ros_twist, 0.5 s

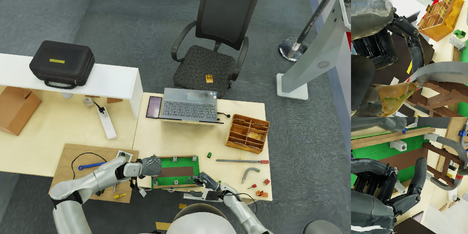R 293 -27 163, -29 91 -30, 83 40 39, 35, tips 26 107 127, 18 148 136, 2 107 74, -19 110 78, -39 109 74. L 379 154 153, 51 5 -86, -11 99 -1, 12, tips 56 -118 110, 55 -138 127, 28 -105 68, 7 -114 72, -12 -119 68. Camera 74 43 1320, 46 1 -89, 5 -100 1

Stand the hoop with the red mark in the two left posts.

right_twist: {linear: {x: 0.000, y: 0.000, z: 0.000}, angular: {x: 0.00, y: 0.00, z: 0.00}}
right_gripper: {position: 0.040}
right_thumb: {thumb_x: 0.000, thumb_y: 0.000, thumb_z: 0.000}
right_index: {index_x: 0.000, index_y: 0.000, index_z: 0.000}
right_middle: {middle_x: 0.000, middle_y: 0.000, middle_z: 0.000}
right_ring: {ring_x: 0.000, ring_y: 0.000, ring_z: 0.000}
right_little: {little_x: 0.000, little_y: 0.000, little_z: 0.000}
left_twist: {linear: {x: 0.001, y: 0.001, z: -0.003}, angular: {x: 0.00, y: 0.00, z: 0.00}}
left_gripper: {position: 0.029}
left_thumb: {thumb_x: 0.000, thumb_y: 0.000, thumb_z: 0.000}
left_index: {index_x: 0.000, index_y: 0.000, index_z: 0.000}
left_middle: {middle_x: 0.000, middle_y: 0.000, middle_z: 0.000}
left_ring: {ring_x: 0.000, ring_y: 0.000, ring_z: 0.000}
left_little: {little_x: 0.000, little_y: 0.000, little_z: 0.000}
